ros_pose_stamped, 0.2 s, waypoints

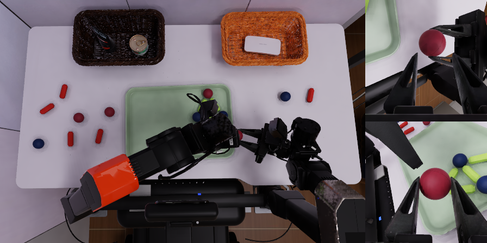R 209 -176 137, 31 93 -19, 85 -36 -39, 35. L 204 -148 163, 14 -65 -75, 1 -75 66, 39. Camera 145 -2 874, 15 -1 -99, -2 -100 0
right_pose: {position: {x: 0.2091, y: -0.1764, z: 0.1366}, orientation: {x: -0.704, y: -0.314, z: -0.430, w: 0.471}}
right_gripper: {position: 0.0346}
left_pose: {position: {x: 0.2037, y: -0.1480, z: 0.1629}, orientation: {x: 0.934, y: 0.029, z: 0.064, w: 0.350}}
left_gripper: {position: 0.0392}

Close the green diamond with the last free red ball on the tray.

right_pose: {position: {x: 0.2085, y: -0.1761, z: 0.1365}, orientation: {x: -0.703, y: -0.314, z: -0.429, w: 0.473}}
right_gripper: {position: 0.0000}
left_pose: {position: {x: 0.2061, y: -0.1601, z: 0.1473}, orientation: {x: 0.934, y: 0.029, z: 0.064, w: 0.350}}
left_gripper: {position: 0.0536}
